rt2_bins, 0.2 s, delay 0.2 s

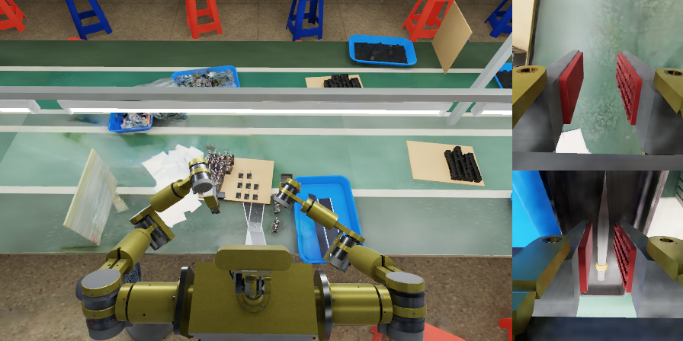R 600 -154 25, 42 -3 -91, 4 100 -1, 16. L 440 167 153, 2 -8 -100, -99 -17 -1, 25. Camera -151 -10 1369, 54 1 -84, 1 -100 0

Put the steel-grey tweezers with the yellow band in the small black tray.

0 123 126 144 128 128 128 200 128 128 128 128 128 128 175
